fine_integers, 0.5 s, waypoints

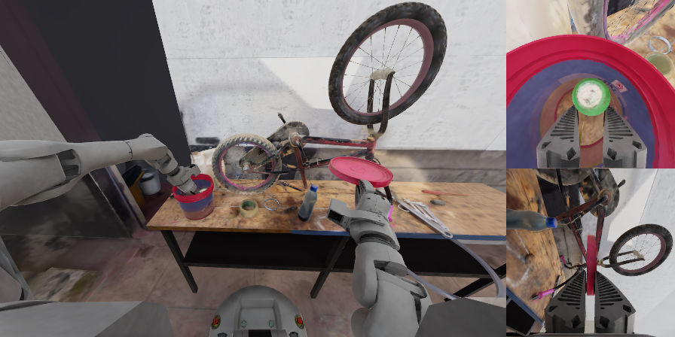R 281 -351 328, 88 -47 -1, 1 0 100, 18. L 491 316 73, 26 -25 -93, -59 -80 5, 63. Base. Camera -112 25 627, 86 0 -51, 0 -100 0
28086,-35102,32845,14097,8407,8358,1849,49105,31584,7282,27976,-9067,4892,6338,0,0,0

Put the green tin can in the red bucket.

28086,-35093,32822,14104,8408,8358,0,49228,31526,6796,27927,-9108,4914,2607,0,0,17
